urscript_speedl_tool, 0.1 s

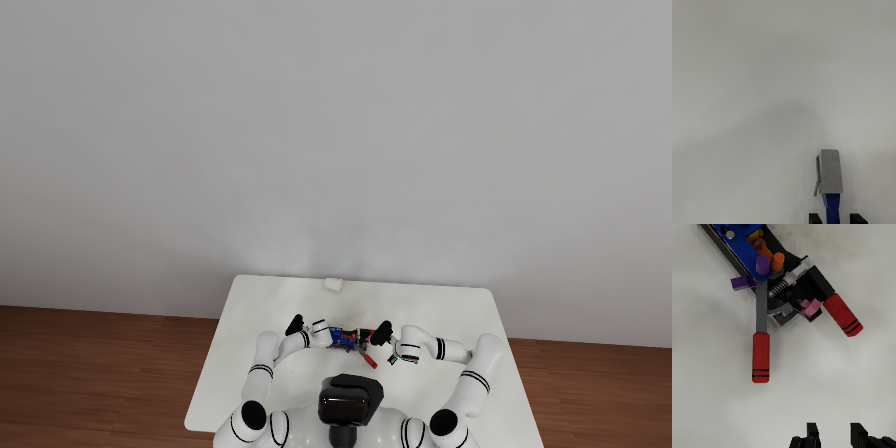R 233 1155 316, 5 98 17, 70 -16 70, 30. L -164 1315 435, -30 94 16, 48 0 88, 30. Camera 1338, 0 75 66, 100 0 0

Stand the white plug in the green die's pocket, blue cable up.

speedl(in_tool([0.000, 0.000, 0.000, 0.00, 0.00, 0.00]), a=5) # right
rq_move(131) # right
speedl(in_tool([0.000, 0.000, 0.006, 0.00, 0.00, 0.00]), a=5) # left
rq_move(135) # left
